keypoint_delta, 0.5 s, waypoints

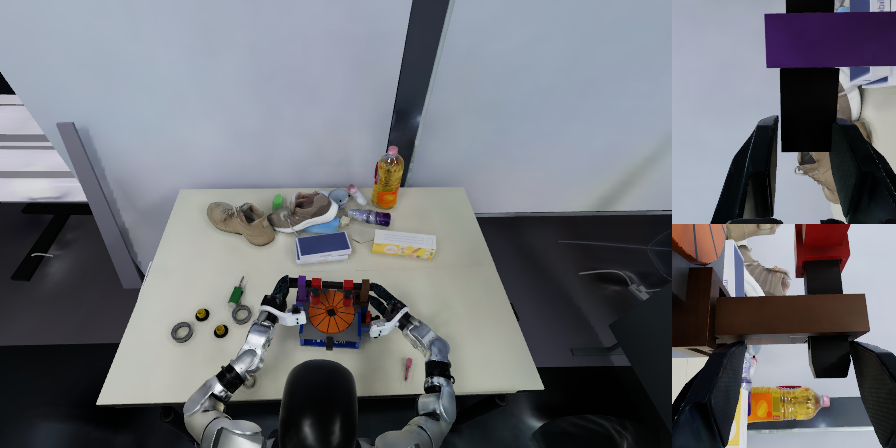R 129 845 488, -68 1 73, 1 -100 2, 57. L -108 827 502, 32 1 95, -1 100 -1, 26. Camera 987, 2 75 66, 100 -3 0

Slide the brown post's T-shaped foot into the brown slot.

R496491501508512503501503503 L499500500501474501501525500
